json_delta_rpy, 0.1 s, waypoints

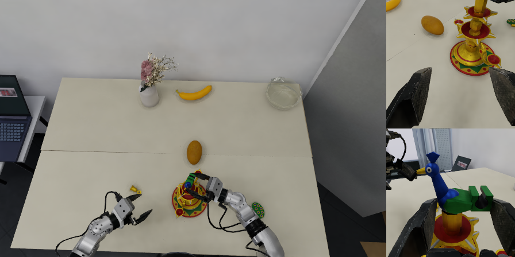R 339 -11 173, 36 93 0, 93 -36 0, 52. L 263 150 156, 58 -69 -42, -77 -64 0, 61. Camera 72 -42 1107, 46 3 -89, 3 -100 -2

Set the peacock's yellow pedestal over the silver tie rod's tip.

{"right": {"position": {"x": -4.0, "y": -0.9, "z": -4.0}, "rotation": {"roll": 0.0, "pitch": 0.2, "yaw": -13.2}, "grip": 0.13}, "left": {"position": {"x": -0.3, "y": -0.5, "z": 0.6}, "rotation": {"roll": 0.4, "pitch": 0.0, "yaw": 0.1}, "grip": 0.76}}
